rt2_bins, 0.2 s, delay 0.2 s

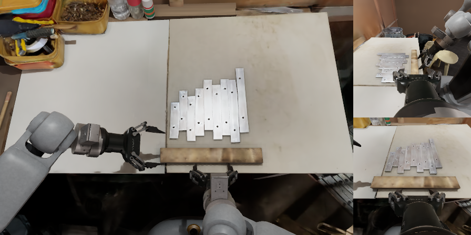R 394 -60 15, 56 0 -83, 1 -100 0, 98. L 424 86 142, 1 -82 -57, -100 -1 0, 89. Camera 303 5 862, 28 6 -96, 2 -100 -6

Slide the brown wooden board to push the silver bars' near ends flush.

0 144 127 128 128 128 128 5 128 128 128 128 128 128 33
